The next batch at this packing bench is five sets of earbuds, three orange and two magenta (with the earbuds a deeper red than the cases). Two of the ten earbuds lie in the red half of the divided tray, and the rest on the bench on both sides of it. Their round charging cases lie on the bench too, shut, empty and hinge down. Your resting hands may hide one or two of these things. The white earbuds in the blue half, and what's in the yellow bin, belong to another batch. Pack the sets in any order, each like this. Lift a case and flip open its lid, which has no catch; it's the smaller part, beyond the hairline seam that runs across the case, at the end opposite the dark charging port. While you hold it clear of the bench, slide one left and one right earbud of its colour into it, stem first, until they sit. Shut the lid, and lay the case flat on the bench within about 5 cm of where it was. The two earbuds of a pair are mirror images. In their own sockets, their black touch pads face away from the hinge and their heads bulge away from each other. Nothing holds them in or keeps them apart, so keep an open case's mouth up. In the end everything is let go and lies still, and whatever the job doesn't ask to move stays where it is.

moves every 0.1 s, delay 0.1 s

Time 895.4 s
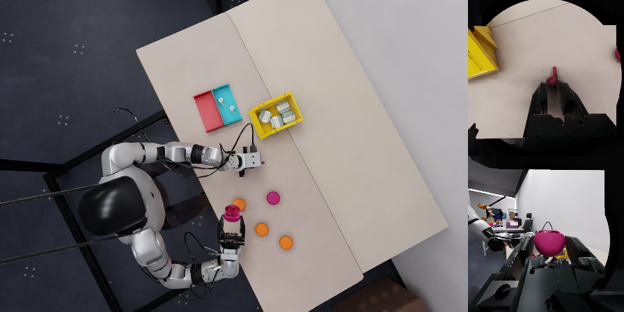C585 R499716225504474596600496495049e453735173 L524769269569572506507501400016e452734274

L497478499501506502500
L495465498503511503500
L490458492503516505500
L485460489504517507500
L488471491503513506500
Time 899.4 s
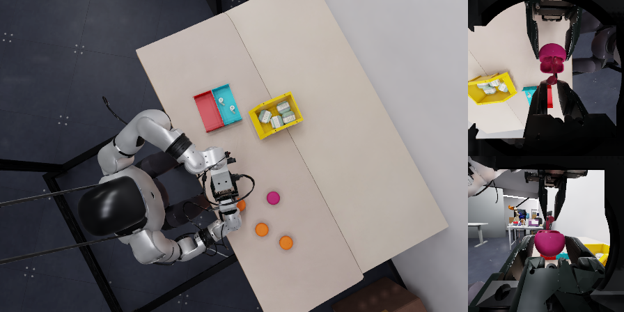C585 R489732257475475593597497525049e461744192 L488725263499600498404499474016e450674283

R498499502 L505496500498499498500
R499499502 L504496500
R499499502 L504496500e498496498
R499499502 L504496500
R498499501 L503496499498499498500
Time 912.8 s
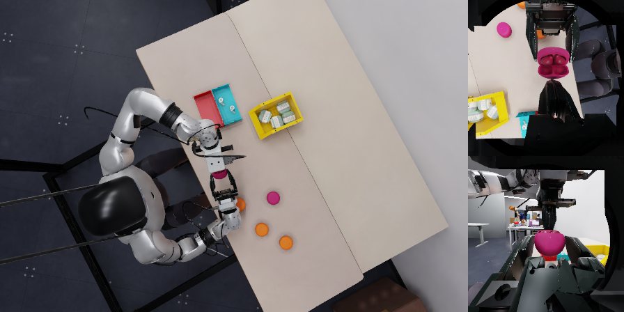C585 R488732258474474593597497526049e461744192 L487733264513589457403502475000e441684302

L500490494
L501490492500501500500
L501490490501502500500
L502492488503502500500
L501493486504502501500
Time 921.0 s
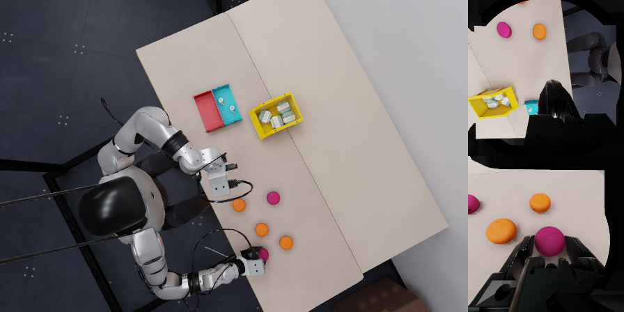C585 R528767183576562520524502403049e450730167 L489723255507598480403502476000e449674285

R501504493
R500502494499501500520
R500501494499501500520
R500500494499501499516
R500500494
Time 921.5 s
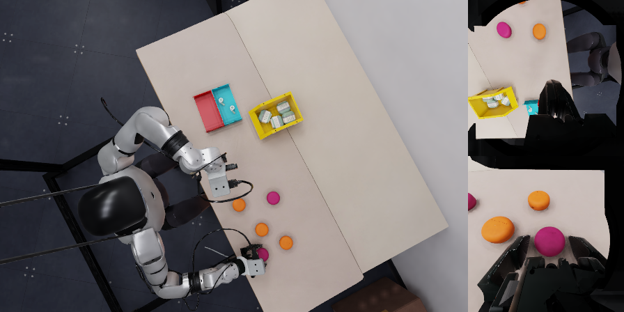C585 R528768183576562520524502403066e450731167 L489723255507598480403502476000e449674285

R500500494
R500501494
R499502494
R499502494
R500501493
R500501493
R500501493
R500500494
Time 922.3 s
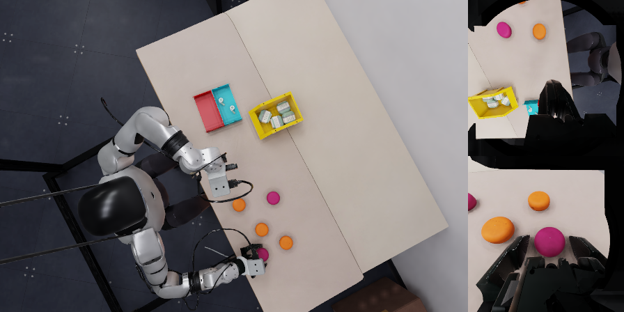C585 R528768183576561520524502403067e450731167 L489723255507598480403502476000e449674285

R500500494
R500500495
R500500495
R500500495
R500500496
R500499497
hold
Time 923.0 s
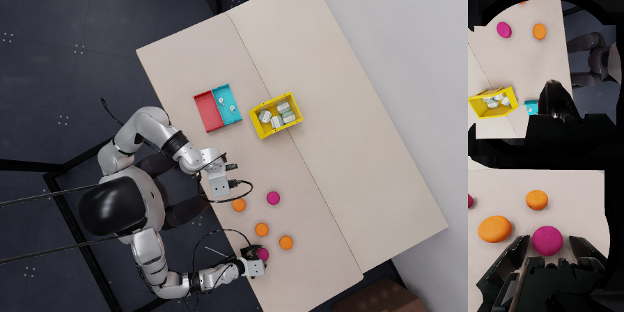C585 R528769182576562519523501403067e450731167 L489723255507598480403502476000e449674285

hold
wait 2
R499496499 L500500500500500500540
R498492500 L500500500500500500540
R495483500 L500500500500500500540
R492476501 L500500500500500500538
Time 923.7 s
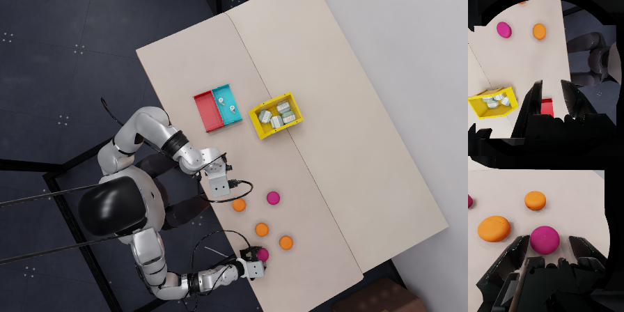C585 R527767181577562518523500403067e449730166 L489723255507598480403502476037e449674285

R490470500 L500500500500500500525
R490470501 L500500500500500500511
R493478502
R495481502
R495483501
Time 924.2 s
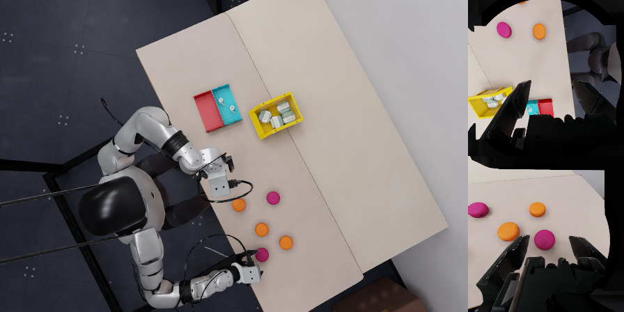C585 R524756180577562518523500403067e445725163 L489723255507598480403502476069e449674285

R494484500
R496489500
R497491500
R497492500
R496493500
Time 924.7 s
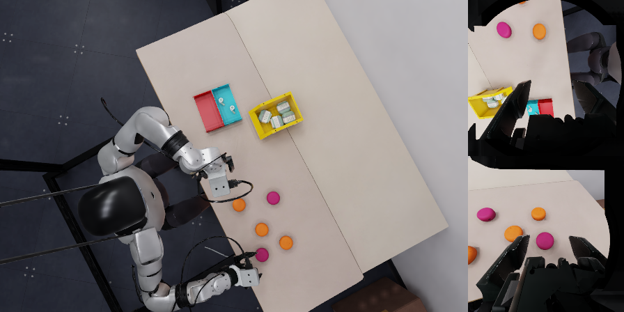C585 R522751180577561518523500403067e444722161 L489723255507598480403502476069e449674285

R496493500
R497494500
R497495500
R497495499
R498497499
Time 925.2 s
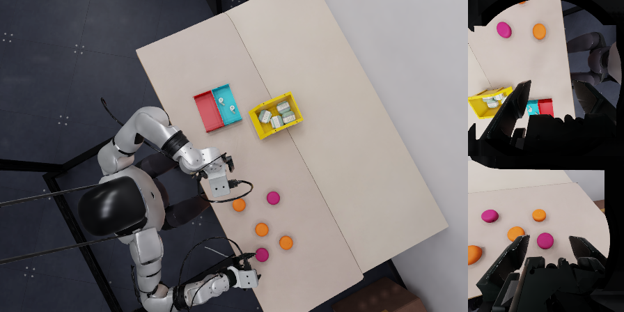C585 R521748180577561519523500403067e443721161 L489723255507598480403502476069e449674285

R499499500
hold
hold
hold
hold
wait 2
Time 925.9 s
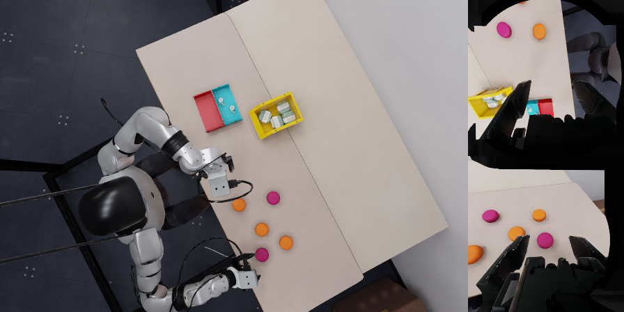C585 R521747180577561518523500403067e443721161 L489723255507598480403502476069e449674285

hold
hold
hold
hold
hold
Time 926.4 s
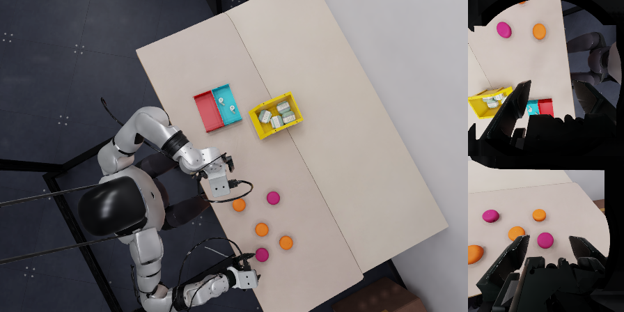C585 R521747180577561518523500403067e443721161 L489723255507598480403502476069e449674285

hold
hold
hold
hold
hold
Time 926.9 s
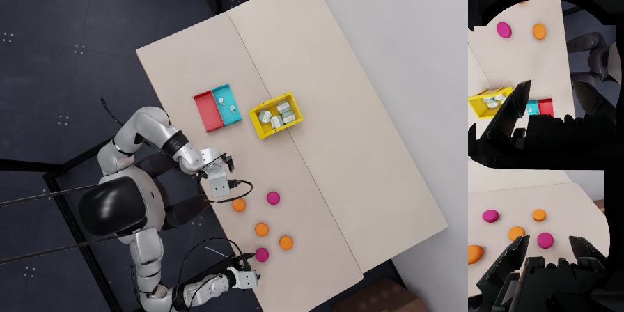C585 R521747180577561518523500403067e443721161 L489723255507598480403502476069e449674285

done
